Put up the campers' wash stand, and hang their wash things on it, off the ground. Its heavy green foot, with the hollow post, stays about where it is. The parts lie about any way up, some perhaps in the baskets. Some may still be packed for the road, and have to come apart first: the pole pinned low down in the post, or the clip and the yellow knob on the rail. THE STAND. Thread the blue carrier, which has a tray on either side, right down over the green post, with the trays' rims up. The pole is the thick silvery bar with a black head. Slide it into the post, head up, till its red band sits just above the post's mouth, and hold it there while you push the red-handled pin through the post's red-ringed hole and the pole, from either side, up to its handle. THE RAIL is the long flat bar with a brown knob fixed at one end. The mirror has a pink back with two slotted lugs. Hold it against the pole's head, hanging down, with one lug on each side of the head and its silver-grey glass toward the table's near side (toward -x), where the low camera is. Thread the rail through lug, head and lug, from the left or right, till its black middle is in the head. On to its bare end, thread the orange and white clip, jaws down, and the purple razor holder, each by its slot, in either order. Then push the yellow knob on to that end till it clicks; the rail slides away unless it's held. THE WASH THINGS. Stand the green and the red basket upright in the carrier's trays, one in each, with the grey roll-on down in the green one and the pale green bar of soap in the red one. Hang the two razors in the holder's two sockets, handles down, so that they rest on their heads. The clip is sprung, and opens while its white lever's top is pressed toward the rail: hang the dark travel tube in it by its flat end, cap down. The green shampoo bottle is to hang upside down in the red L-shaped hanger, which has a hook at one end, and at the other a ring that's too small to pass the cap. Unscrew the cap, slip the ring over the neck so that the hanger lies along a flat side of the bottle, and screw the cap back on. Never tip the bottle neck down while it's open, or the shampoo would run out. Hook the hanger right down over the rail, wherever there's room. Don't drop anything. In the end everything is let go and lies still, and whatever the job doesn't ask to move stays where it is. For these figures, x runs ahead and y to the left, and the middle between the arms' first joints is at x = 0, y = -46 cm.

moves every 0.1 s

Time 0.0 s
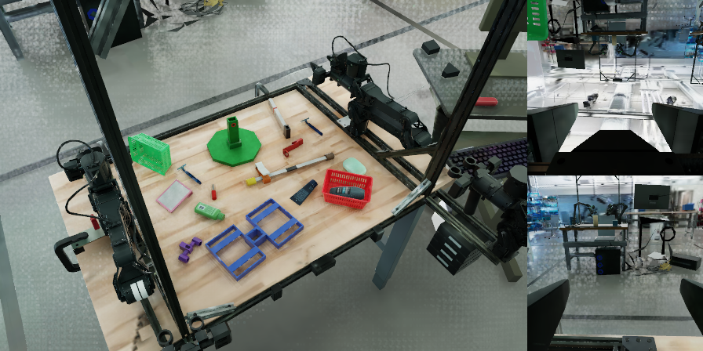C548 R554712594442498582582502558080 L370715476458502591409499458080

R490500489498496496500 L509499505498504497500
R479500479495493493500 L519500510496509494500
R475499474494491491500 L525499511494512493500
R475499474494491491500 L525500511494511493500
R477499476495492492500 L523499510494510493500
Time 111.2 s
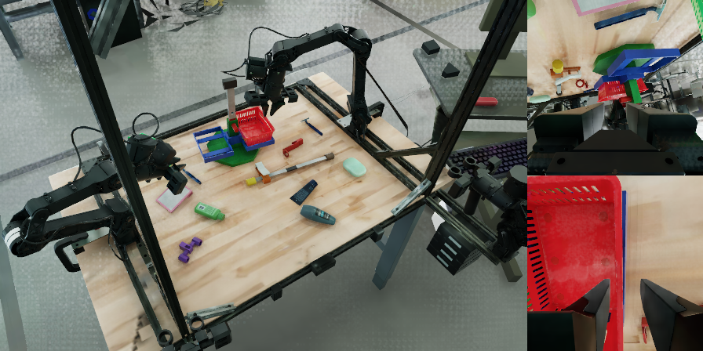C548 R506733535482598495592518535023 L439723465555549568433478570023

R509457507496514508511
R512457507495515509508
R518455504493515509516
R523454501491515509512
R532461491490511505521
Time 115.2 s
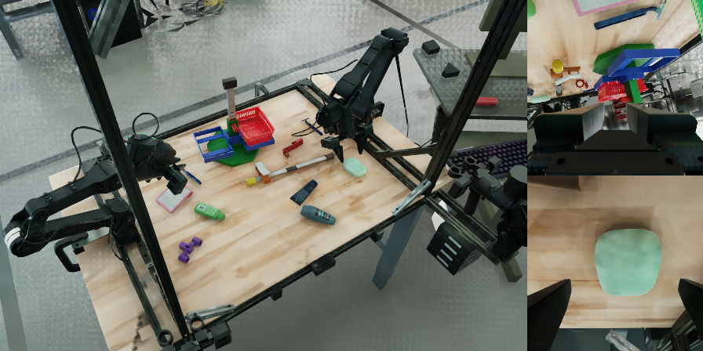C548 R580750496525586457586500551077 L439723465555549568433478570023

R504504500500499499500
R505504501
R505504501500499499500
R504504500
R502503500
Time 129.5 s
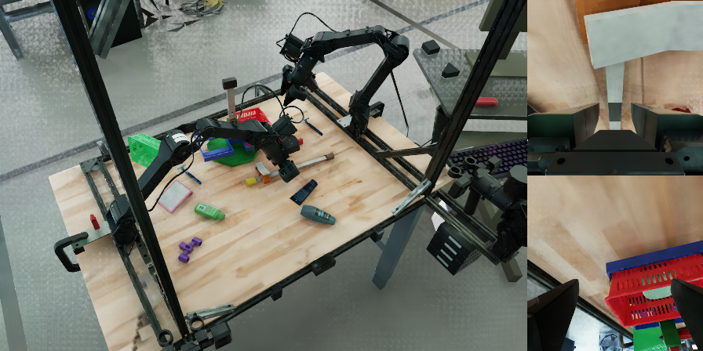C548 R517728548451586487513493401066 L525758490546587519461501592028

L503503501500500500466
L501499500500500500479
L500500500500500500487
L500500500500500500487
L500500500500500500487
L501488500
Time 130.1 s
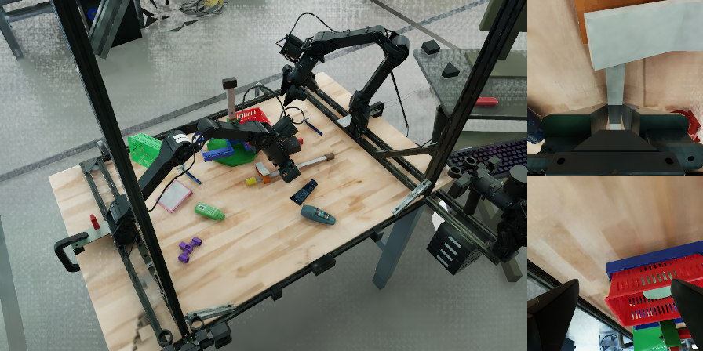C548 R517728548451586487513493401066 L525758490546587519460501592014

L500477500
L500470500
L500469500
L500482500
L501493500
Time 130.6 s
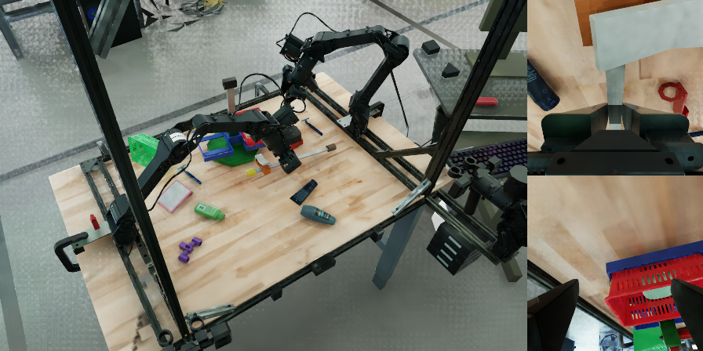C548 R517728548451586487513493401066 L525747490546587519460501592014

hold
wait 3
R501493495500494501500 L503496496504504500490
R503485490499489502500 L505493492507508499490
R505479484499484504500 L507490488511513498490
R506476482499482505500 L508490487512515498490
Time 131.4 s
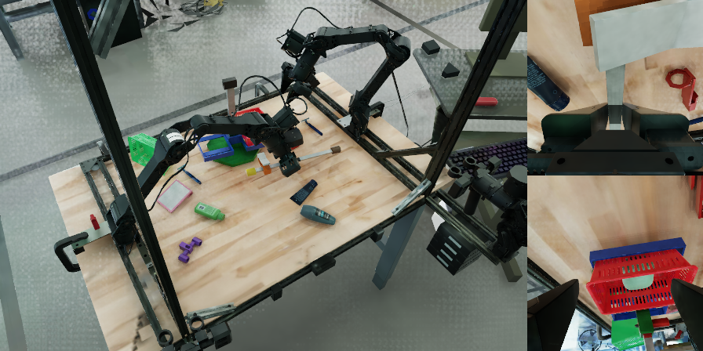C548 R518721544451584478529492405066 L527745487550584521472492596014

R508475481499481505500 L509488486512515497490
R508475481499481505500 L508488486512515497490
R510476481499481506495 L508487485513516497490
R510476481499481507495 L508487486513516498490
R511478482499481507500 L509487485513516497490
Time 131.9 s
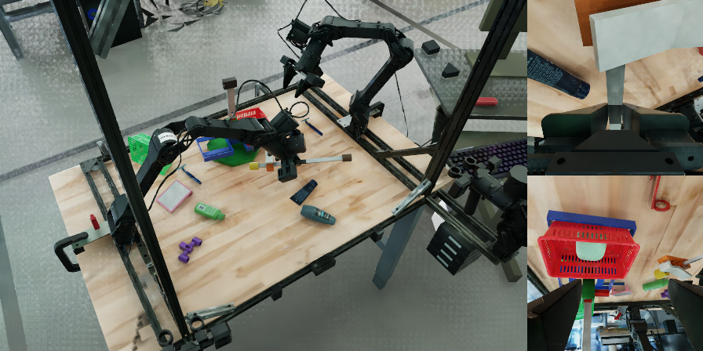C548 R523709534452578460559495419062 L531739480560576523498472596014

R510479482499481507500 L509488486512515497490
R510480483499482508500 L509488485512515497490
R511481483500482508500 L508488486513515498490
R511482484500482508500 L509488485513516498490
R510483484500482509500 L509487485512516497490
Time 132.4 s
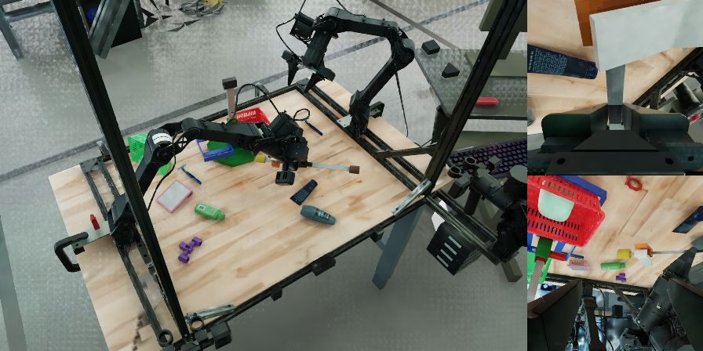C548 R529700527456572446580503440062 L535734473569570521520454587014

R509485485499483509494 L508487485512515497490
R509486485500483509494 L508487486513515497490
R508487485500483510495 L509487485513516497490
R507488486500482510500 L508488485512516497490
R504491487500483510500 L508488485512515497490
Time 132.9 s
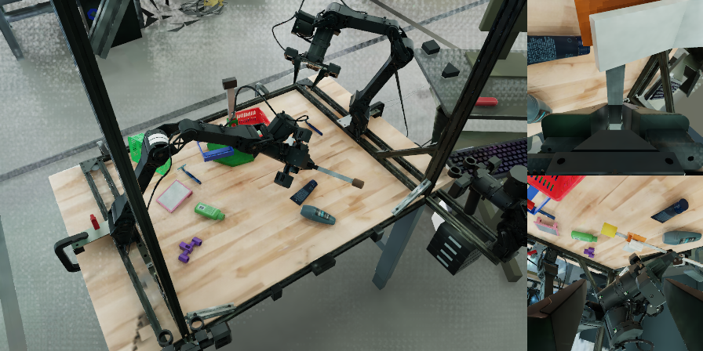C548 R533692519464564432593520469055 L539728465578561513540435565014

R503492488500483510500 L508487486513515497490
R501495488500483510495 L508486486513516497490
R500497488500483510495 L508487485513516497490
R498500488500483511495 L508488486511514497490
R496502488500483510500 L507490489509511498490
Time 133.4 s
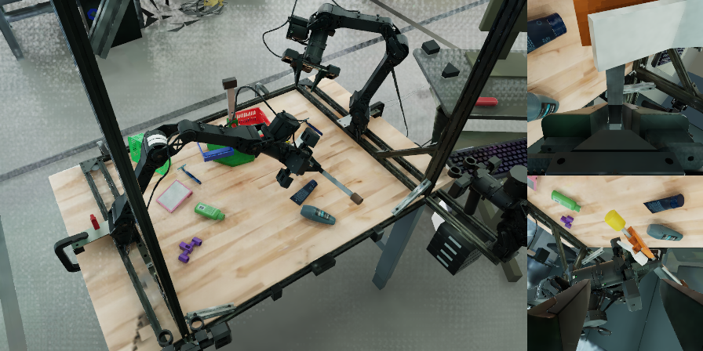C548 R534691513474558423593536496049 L543723459583556504550423539014

R493506488501483510500 L504493494505506499490
R491509487501483510500 L502497497502502499490
R489514485501482510500
R488518484501482509500
R487522481501483509500
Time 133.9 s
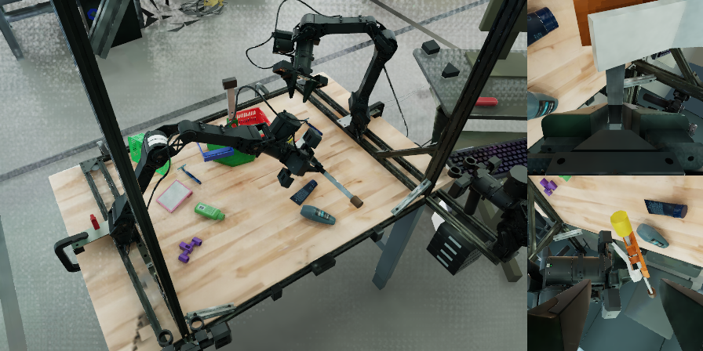C548 R530697507488556418584550522048 L544722457583555503551421535014

R485525479501483508500
R490517487501489505500
R492517487501491504500
R492519484501491505500
R492521483502490504500
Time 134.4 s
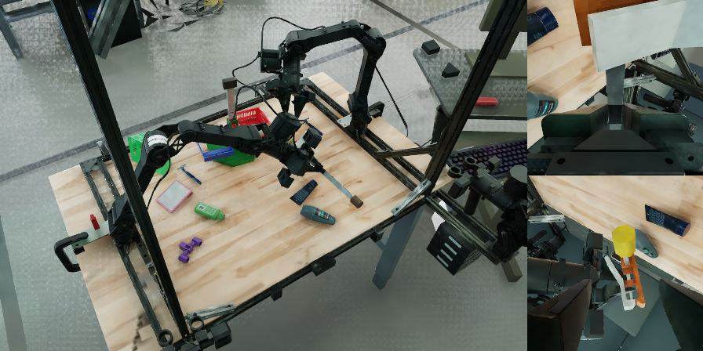C548 R525708498500557418571558540048 L544722457584555503551421535014

R494516488501493503500
R495512490501495502500
R496511491501496502500
R497509492501496502500
R498508494501497501500
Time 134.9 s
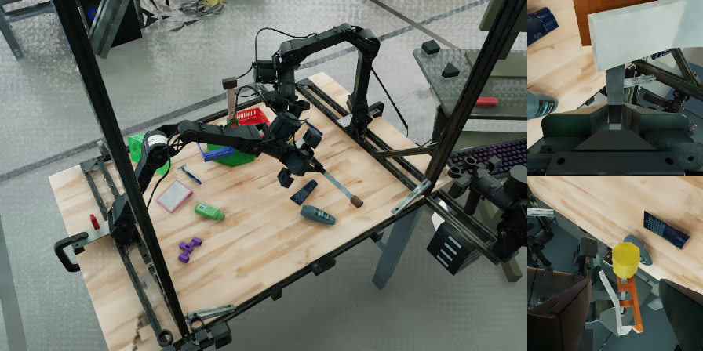C548 R522714494505558419564560547048 L544722457584555503551421535014

R499507495500497500500
R499505496
R499504496500498501500
R498504497
R499504497501498501500
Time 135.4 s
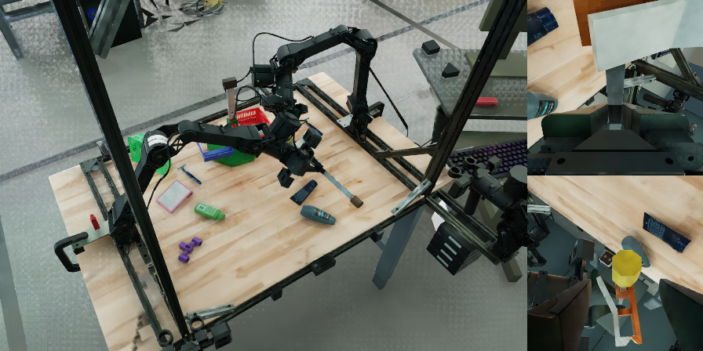C548 R522716492507558419562561549048 L544722457584555503551421535014

R499505496
R499503497
hold
hold
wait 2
R501504496500500499500
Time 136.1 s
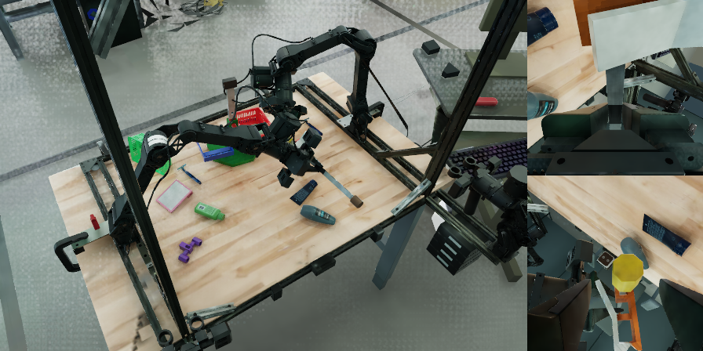C548 R522717491508559420561561551048 L544722457584555503551421535014

R502507492500500498500
R502510488500501497500
R502512486
R502510488
R501508491
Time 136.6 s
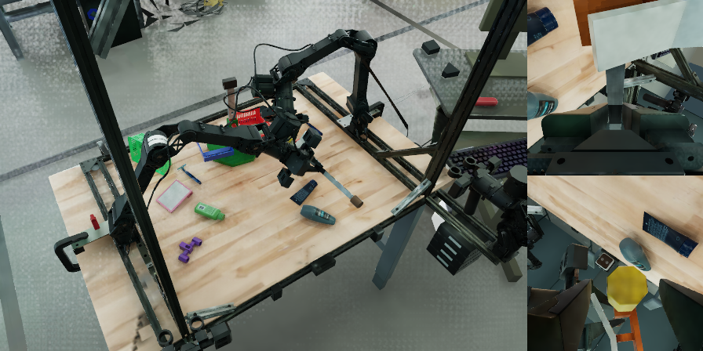C548 R523721485509559420563559550048 L544722457584555503551421535014

R500504495500500500460
R500501498500500500460
R501500500500500499465
R501501501500500500478
R500500500500500500478
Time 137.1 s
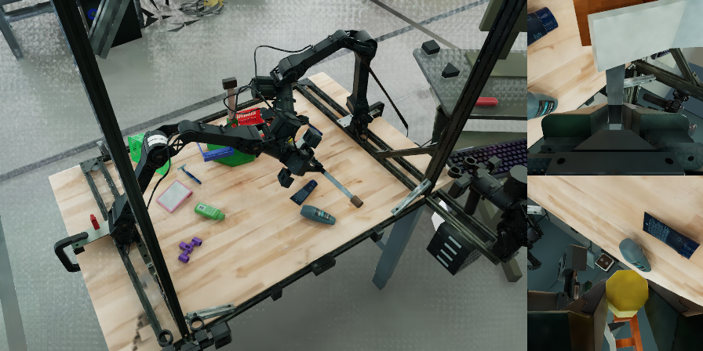C548 R523722485509559420564559550023 L544722457584555503551421535014

R500500500500500500478
R497499504
R494499508
R492499510
R493500509
R494500507
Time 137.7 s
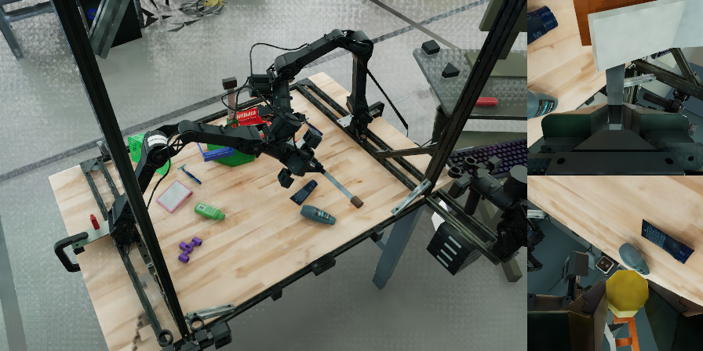C548 R520722488509559420564559550023 L544722457584555503551421534014

R495500506
R498500503
R498499503
R497499503
R497499504
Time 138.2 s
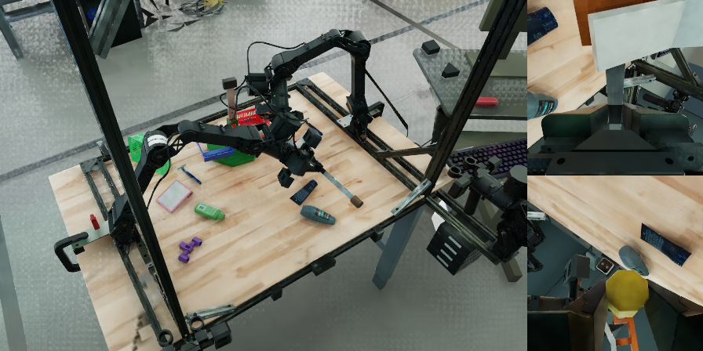C548 R518722490509559420564559550023 L544722457584555503551421535014

R497500504
R497500504
R498499502
hold
hold
